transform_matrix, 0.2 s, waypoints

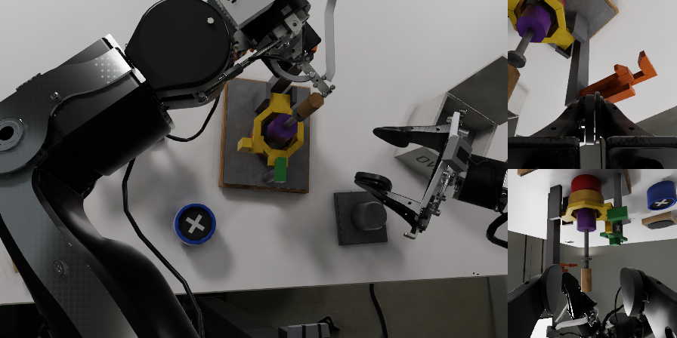R 259 -90 197, 40 77 -49, -88 47 1, 64. L 394 30 212, 30 -36 -88, 76 65 0, 0. Camera 145 200 707, 17 -25 -95, -2 -97 25
right matrix: -0.232 -0.885 0.404 0.259 -0.429 0.466 0.774 -0.090 -0.873 0.006 -0.487 0.197; gripper: 0.064
left matrix: -0.573 0.762 0.301 0.394 0.673 0.647 -0.358 0.030 -0.467 -0.003 -0.884 0.212; gripper: 0.000

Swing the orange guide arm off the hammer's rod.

right gripper: 0.065
left matrix: -0.563 0.767 0.307 0.395 0.674 0.641 -0.366 0.028 -0.478 0.001 -0.879 0.214
